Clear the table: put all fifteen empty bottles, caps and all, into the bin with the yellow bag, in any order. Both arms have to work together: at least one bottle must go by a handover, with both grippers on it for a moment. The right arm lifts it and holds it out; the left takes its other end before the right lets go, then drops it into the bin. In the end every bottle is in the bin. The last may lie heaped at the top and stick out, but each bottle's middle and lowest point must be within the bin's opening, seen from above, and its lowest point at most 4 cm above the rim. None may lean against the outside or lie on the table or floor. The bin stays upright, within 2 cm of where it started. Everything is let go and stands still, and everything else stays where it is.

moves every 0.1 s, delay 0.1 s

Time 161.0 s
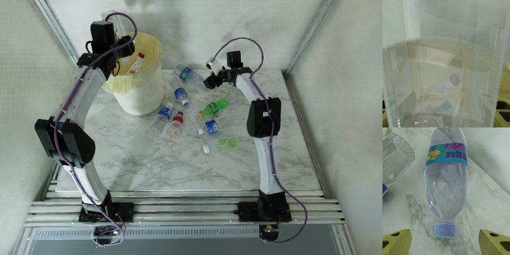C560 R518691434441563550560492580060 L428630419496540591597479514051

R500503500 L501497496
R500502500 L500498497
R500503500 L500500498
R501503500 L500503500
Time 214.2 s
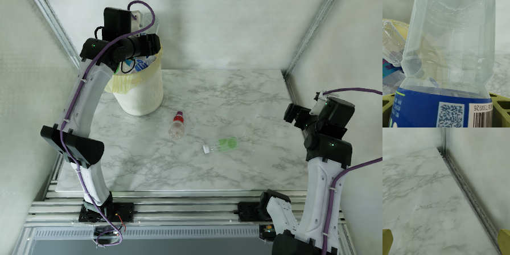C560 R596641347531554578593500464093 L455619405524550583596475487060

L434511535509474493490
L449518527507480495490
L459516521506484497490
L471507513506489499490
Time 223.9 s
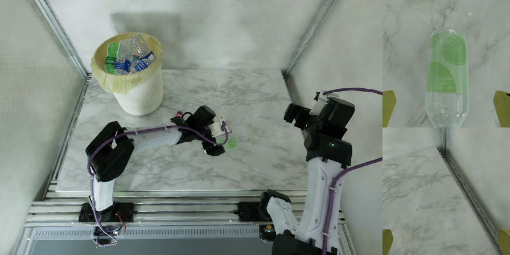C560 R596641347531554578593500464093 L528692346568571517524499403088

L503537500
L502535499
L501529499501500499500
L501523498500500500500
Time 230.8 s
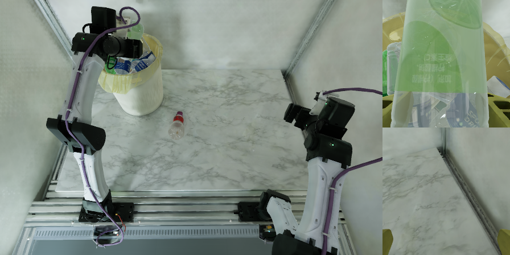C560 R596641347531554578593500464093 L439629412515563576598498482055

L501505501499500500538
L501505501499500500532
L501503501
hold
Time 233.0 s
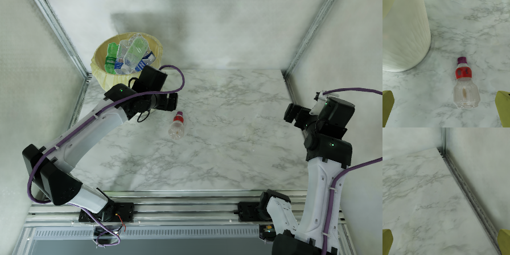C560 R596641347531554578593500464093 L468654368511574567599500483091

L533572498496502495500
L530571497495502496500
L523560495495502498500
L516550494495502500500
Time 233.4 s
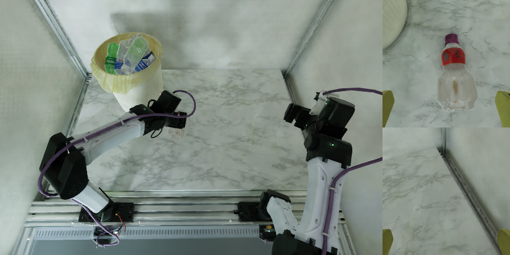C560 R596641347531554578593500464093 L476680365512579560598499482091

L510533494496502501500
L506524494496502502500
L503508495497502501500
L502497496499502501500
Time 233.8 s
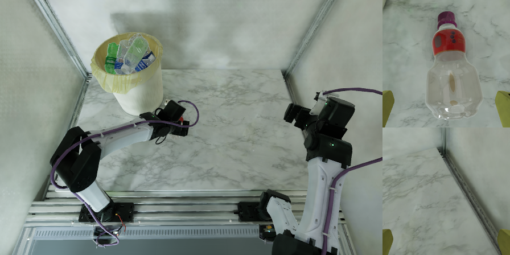C560 R596641347531554578593500464093 L478691363511582556598500481091

L501495496
L501495496
L501495496
L501495496
L501495496
L501495497
L501495497
L501495498
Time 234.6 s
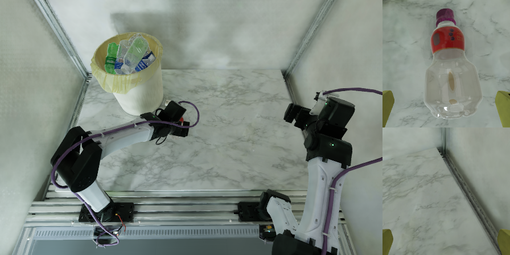C560 R596641347531554578593500464093 L478692363511582556598500480091

L501494500
L502493501
L502494502
L501495501
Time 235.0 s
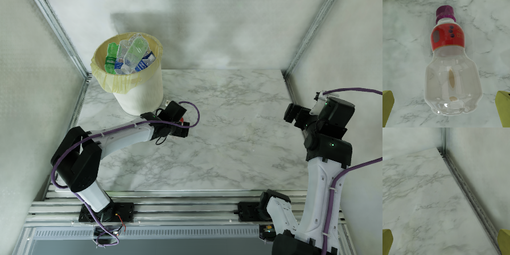C560 R596641347531554578593500464093 L478691362511583555598500480091

L500497501
hold
hold
hold
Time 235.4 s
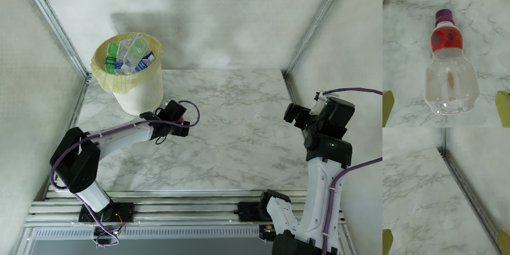C560 R596641347531554578593500464093 L478690362511582555598500480091

hold
L505503509503493497500
L511506518506486494500
L514518520506484494500
L516533521505485496500
L505551510501490500500
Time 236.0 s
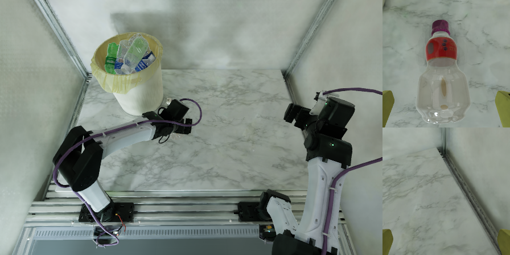C560 R596641347531554578593500464093 L481690365512580559599496485091

L495558502498495504500
L490551499498496504500
L488546498498496505500
L489538499498496505500
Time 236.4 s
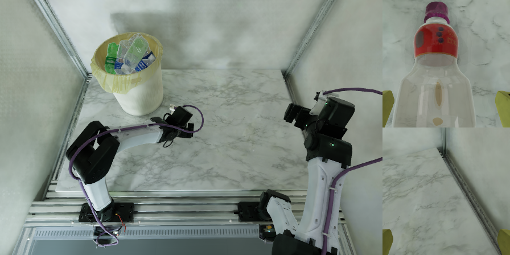C560 R596641347531554578593500464093 L482702365509581558599497488091

L489532498498496505500
L489527498498496504495
L489524498498496504495
L488523498498496504491
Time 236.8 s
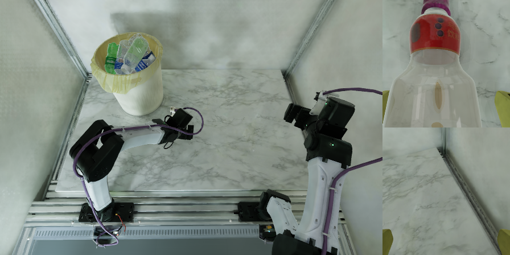C560 R596641347531554578593500464093 L482705365509582557599497488089

L489523498498496504494
L490519500499497504460
L492515501499497503460
L492514501499497503460
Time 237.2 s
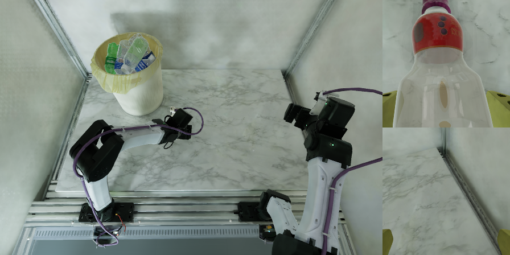C560 R596641347531554578593500464093 L482705365509582557599497488073

L492514501499497503460
L493497502500500503460
L494480503502502502490
L492460502504505502490
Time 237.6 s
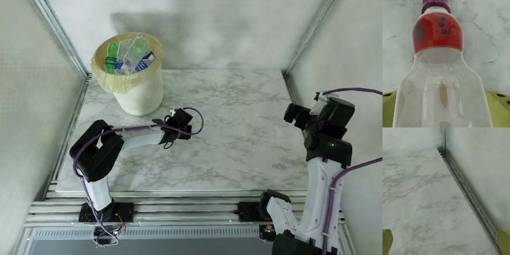C560 R596641347531554578593500464093 L482704365509582557599498487072

L491442502506506501490
L489425503508507499490
L485421504508507499490
L482421503508507499490
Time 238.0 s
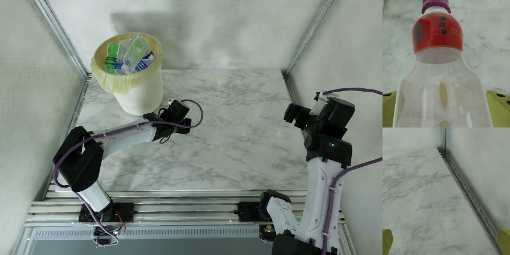C560 R596641347531554578593500464093 L482685365515577562598497480072

L481423502508507500490
L481426501508507499490
L481427502509506499490
L479435508507504500490
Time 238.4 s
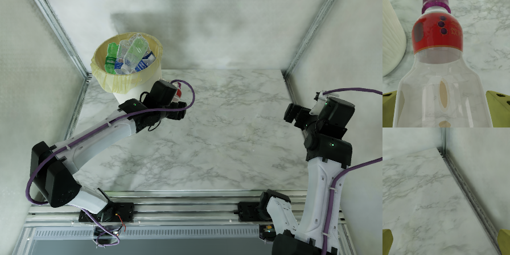C560 R596641347531554578593500464093 L478656367523567570596495473072

L479443515505503501490
L473449522504500500490
L468454527504498500490
L459462536503495499490
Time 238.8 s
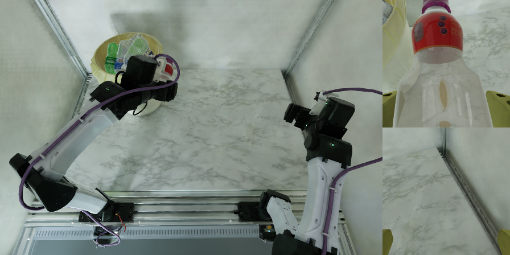C560 R596641347531554578593500464093 L470631371526558577596495472072

L454469544503493498490
L448482554502490498490
L446490560502489497490
L444501566503489497490
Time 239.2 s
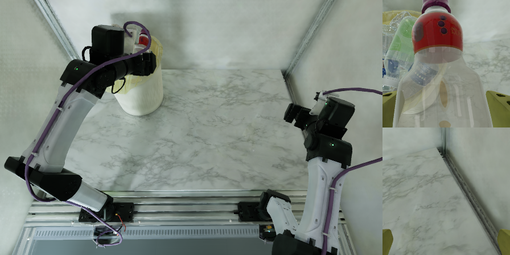C560 R596641347531554578593500464093 L452614383519550585598492482072

L443509570503490497490
L446524567502491497490
L450532565502492497490
L459537553500494497490
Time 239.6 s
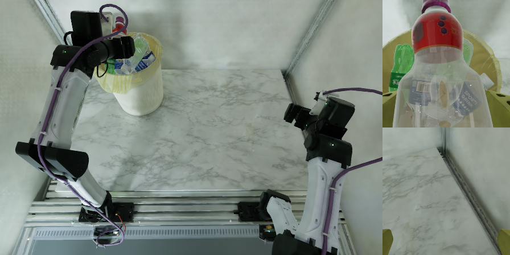C560 R596641347531554578593500464093 L432617400508550587600491497072

L466537545499495498490
L477532535499496498490
L483527529499497499490
L491515518
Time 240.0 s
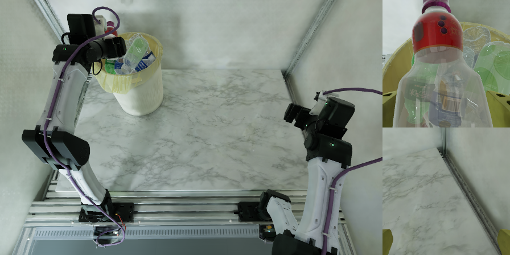C560 R596641347531554578593500464093 L421626409502553585599490504072

L493507511
L495504509
L495504510
L495504510
L495504510
L495504510
L495504510
L495504510
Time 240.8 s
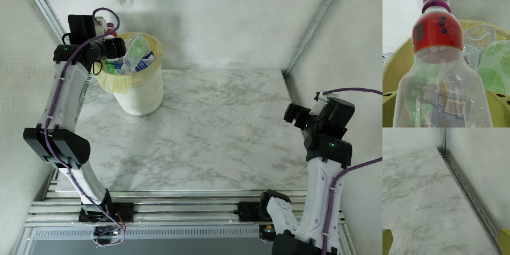C560 R596641347531554578593500464093 L421627410502554584599489504072

L497504509
L499506508
L500507506
L500506503
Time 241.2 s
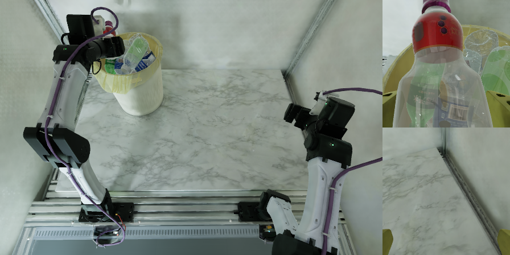C560 R596641347531554578593500464093 L419627411502552586599489505072

L500504501
L500504500
L500504500
L500504499
L500504499
L500503499
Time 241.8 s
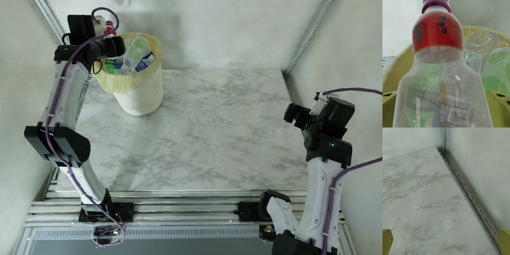C560 R596641347531554578593500464093 L420627412502552586599489504072

hold
hold
hold
L500500500500499500521
L500500500500499500521
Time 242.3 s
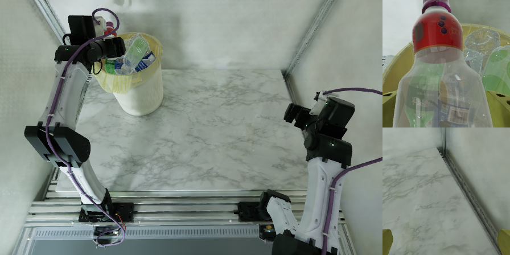C560 R596641347531554578593500464093 L420628412502552585599489504073

L500500500500499500519
hold
hold
hold
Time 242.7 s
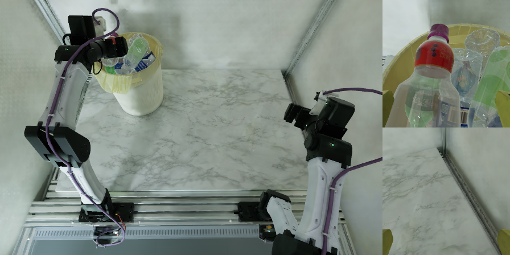C560 R596641347531554578593500464093 L420628412502552585599489504091

hold
hold
L498489487501500502500
L496478474503500503500
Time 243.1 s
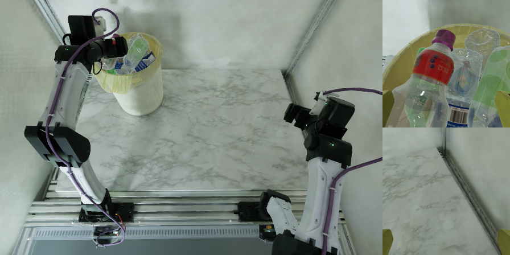C560 R596641347531554578593500464093 L420628412502552585599489504091

L492477455502500505500
L489472438502501506500
L485475421502501507500
L481483413502500508500
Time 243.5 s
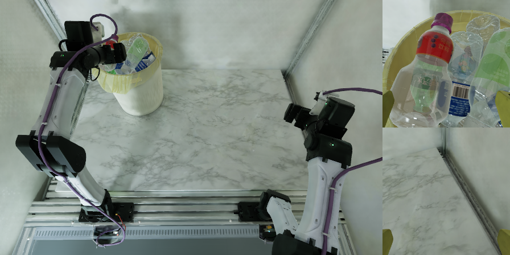C560 R596641347531554578593500464093 L419627402501554584599490505091

L480499409499499508500
L482508411498499507500
L483513418497499506500
L484516422497498506500
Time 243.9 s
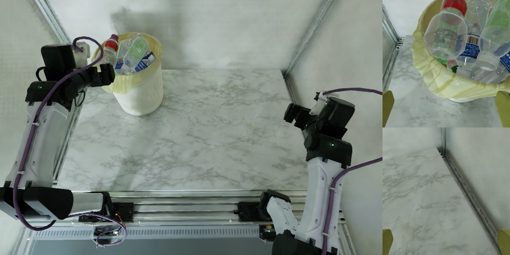C560 R596641347531554578593500464093 L413627375497553585600495507091

L487513435498498505500
L490511445498498504500
L493506461498499503500
L495505472498500503500
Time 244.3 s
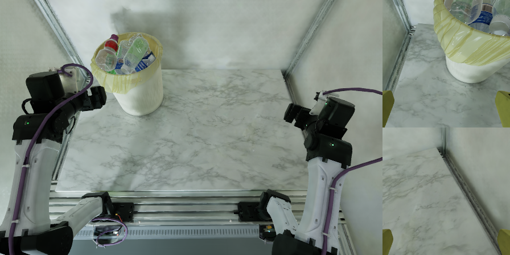C560 R596641347531554578593500464093 L409630356492553585599497511091

L497503486
L499501494499501502500
L500500496
L500500496
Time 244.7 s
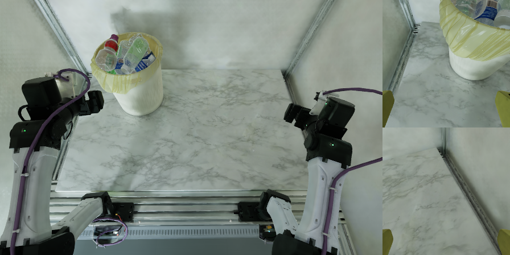C560 R596641347531554578593500464093 L408631353490553584599498513091

L500500496
L500500495
L500500495
L500500495
L500500495
L500500495
L501500496
L502500496
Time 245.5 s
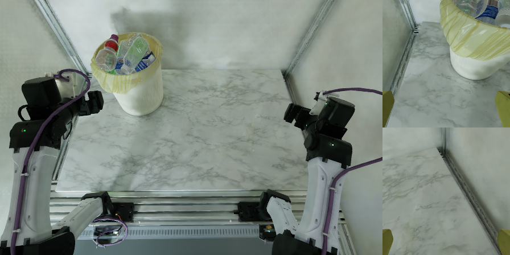C560 R596641347531554578593500464093 L407631353490553584599500512091

L502500497
L502500498
hold
hold
